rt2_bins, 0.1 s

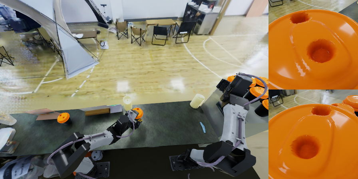R 324 -586 367, 61 -71 -35, -76 -65 0, 73. L 295 2 113, 66 -63 -41, -70 -72 -1, 71. Camera -61 28 850, 65 -3 -76, -7 -100 -2

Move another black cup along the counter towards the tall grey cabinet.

0 130 124 124 129 130 127 62 128 124 124 129 129 126 65
